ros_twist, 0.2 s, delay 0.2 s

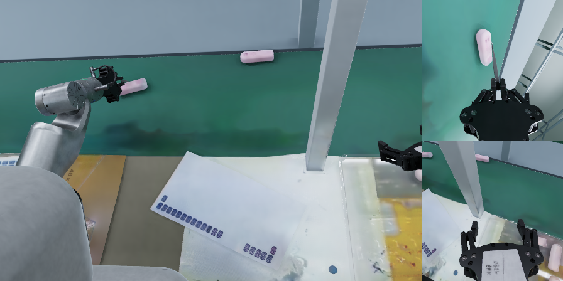R 366 -417 255, 76 33 -56, 41 -91 3, 70. L 643 206 98, 74 -7 -67, 67 19 72, 8. Camera 4 -198 830, 52 16 -84, 9 -99 -13

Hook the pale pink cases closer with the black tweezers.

right_twist: {linear: {x: 0.000, y: 0.000, z: 0.000}, angular: {x: 0.00, y: 0.00, z: 0.00}}
right_gripper: {position: 0.070}
left_twist: {linear: {x: -0.123, y: 0.004, z: -0.004}, angular: {x: 0.00, y: 0.00, z: 0.00}}
left_gripper: {position: 0.000}
